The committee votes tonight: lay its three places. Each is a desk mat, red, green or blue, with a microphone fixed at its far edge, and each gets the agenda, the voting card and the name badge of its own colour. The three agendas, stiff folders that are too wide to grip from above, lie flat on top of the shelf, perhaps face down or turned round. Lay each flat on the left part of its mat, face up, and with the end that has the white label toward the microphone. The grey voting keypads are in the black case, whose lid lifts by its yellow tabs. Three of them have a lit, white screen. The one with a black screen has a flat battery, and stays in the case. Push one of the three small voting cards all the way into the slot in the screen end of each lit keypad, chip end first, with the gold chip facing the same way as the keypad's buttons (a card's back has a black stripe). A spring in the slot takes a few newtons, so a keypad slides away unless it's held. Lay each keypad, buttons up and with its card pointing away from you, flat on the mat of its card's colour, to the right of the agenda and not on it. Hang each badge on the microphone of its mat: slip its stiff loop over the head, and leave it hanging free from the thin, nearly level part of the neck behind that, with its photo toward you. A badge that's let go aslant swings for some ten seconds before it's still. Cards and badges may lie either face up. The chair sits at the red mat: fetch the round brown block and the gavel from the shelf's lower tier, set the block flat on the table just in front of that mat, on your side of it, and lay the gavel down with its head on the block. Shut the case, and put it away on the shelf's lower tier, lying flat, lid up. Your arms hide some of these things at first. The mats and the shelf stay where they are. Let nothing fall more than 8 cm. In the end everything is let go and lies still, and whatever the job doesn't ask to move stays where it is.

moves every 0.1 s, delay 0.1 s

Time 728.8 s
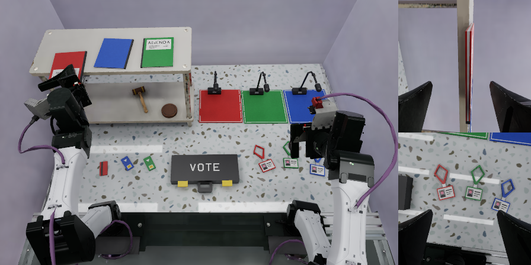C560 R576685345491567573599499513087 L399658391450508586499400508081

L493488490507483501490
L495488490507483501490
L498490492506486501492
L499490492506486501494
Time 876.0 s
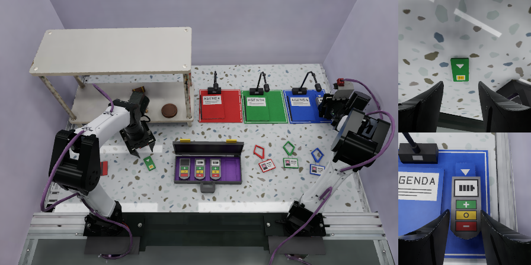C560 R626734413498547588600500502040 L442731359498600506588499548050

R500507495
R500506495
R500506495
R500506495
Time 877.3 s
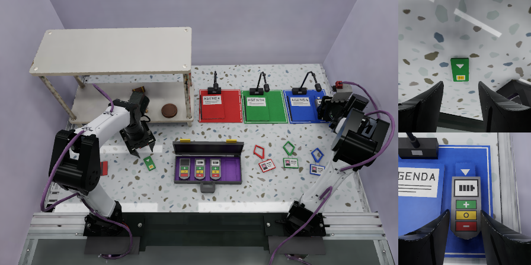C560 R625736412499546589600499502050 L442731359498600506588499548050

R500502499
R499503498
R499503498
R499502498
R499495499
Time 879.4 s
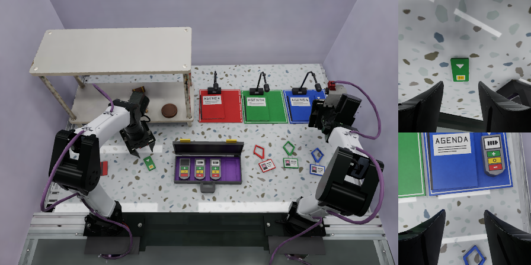C560 R606718386511562578599497488051 L442731359498600506588499548050

R472500472494504501500
R473499473495504500500
R472501473495504500500
R464506468494503500500
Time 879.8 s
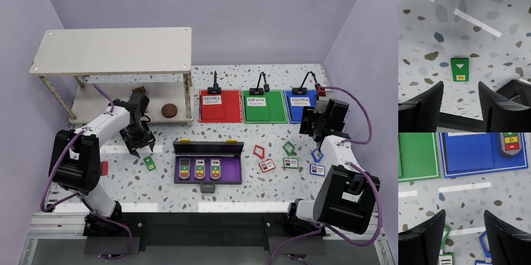C560 R597718379511565575599497488051 L442731359498600506588499548050

R472504473495503500500
R474504474496503500500
R474505474496503500500
R466509470496502500500
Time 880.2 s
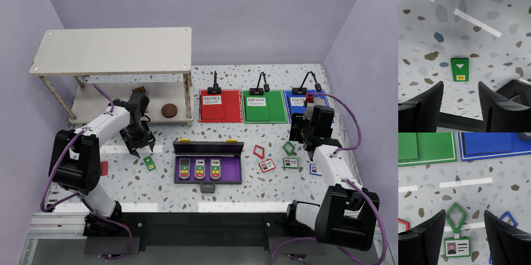C560 R586720372510567574599497489051 L442731359498600506588499548050

R474506475497502500500
R475505477498503500500
R475506477499503501500
R466509473499501501500
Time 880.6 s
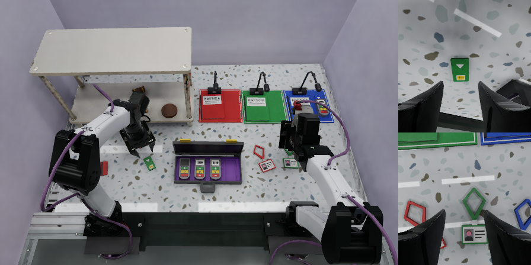C560 R576721366508568573600497493051 L442731359498600506588499548050

R476507478
R477505480500503501500
R476505481500503501500
R467507477500501502500
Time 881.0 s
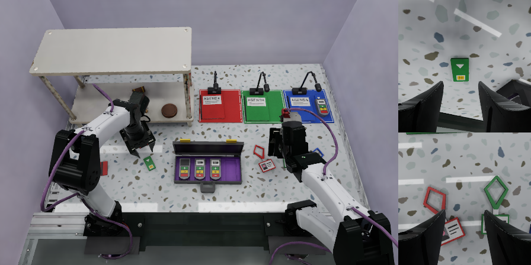C560 R565723361503567574600499497051 L442731359498600506588499548050

R464506476501501502500
R466505477502502503500
R468504479502503503500
R469502480503505503500
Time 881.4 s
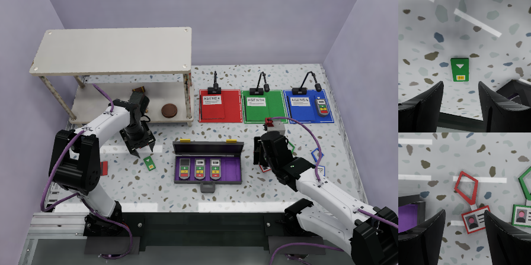C560 R550725354494566575600503505051 L442731359498600506588499548050

R470500482504506502500
R469500483504506501500
R469497486505507501500
R467492489508509501500
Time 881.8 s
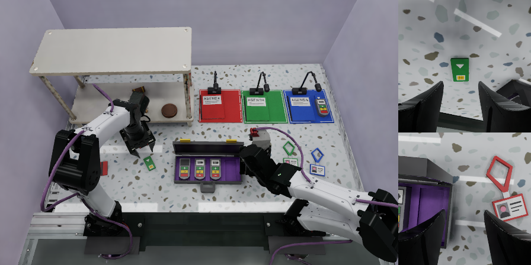C560 R538729347491566574600504509051 L442731359498600506588499548050

R463486492510509502500
R474484498510509503500
R476485500511510501500
R478487501512510500500
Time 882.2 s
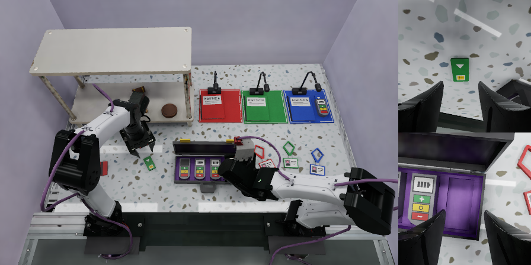C560 R527729343492563577600505507051 L442731359498600506588499548050

R472488499513509498500
R475488499512508498500
R486486502511508499500
R491486503511507499500
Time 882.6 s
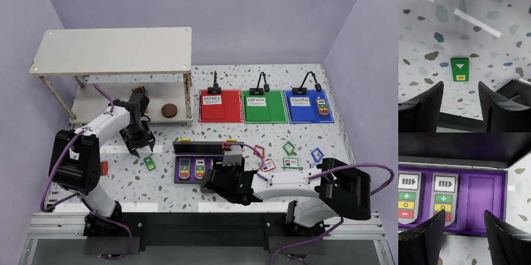C560 R517730341495558581600503504051 L442731359498600506588499548050

R494488503511506498500
R493490502510505497500
R493490502510504496500
R494488503509504497500
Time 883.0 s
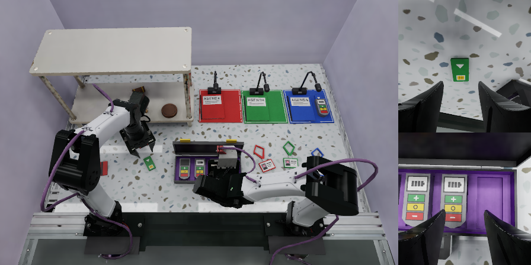C560 R514730341498555584600502501051 L442731359498600506588499548050

R495487503509503497500
R495488502509503497500
R496488502509503497500
R498488502508502497500
